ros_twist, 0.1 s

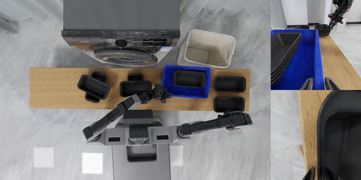R 74 -711 363, 39 -32 -86, 90 -6 43, 8. L 227 -269 388, -9 -86 -50, -99 11 -1, 13. Camera 298 -15 1600, -1 2 -100, -4 -100 -2

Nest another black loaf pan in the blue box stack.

right_twist: {linear: {x: 0.005, y: -0.015, z: 0.117}, angular: {x: -0.05, y: -0.01, z: -0.02}}
right_gripper: {position: 0.000}
left_twist: {linear: {x: 0.000, y: 0.000, z: 0.000}, angular: {x: 0.00, y: 0.00, z: 0.00}}
left_gripper: {position: 0.000}
